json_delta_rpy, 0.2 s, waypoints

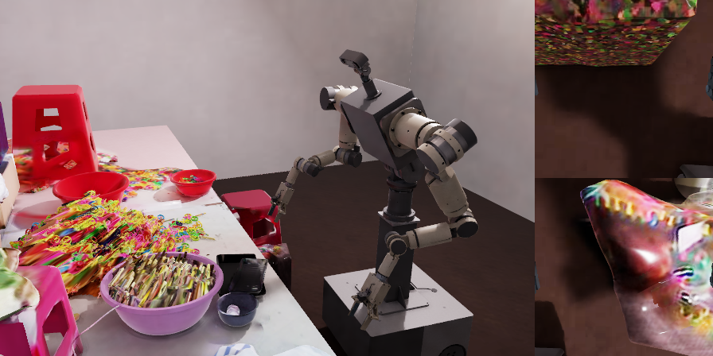R 469 -401 -147, 43 0 -90, 5 -100 2, 75. L 421 419 -199, 46 2 -89, 6 -100 1, 75. Base. Camera 1174 1765 898, -28 -90 -34, -95 30 0

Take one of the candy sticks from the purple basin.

{"right": {"position": {"x": 9.8, "y": 29.6, "z": 24.5}, "rotation": {"roll": -0.2, "pitch": -0.7, "yaw": 3.0}, "grip": 0.89}, "left": {"position": {"x": 24.6, "y": -2.5, "z": 40.3}, "rotation": {"roll": 0.2, "pitch": -0.6, "yaw": 4.1}, "grip": 0.88}}
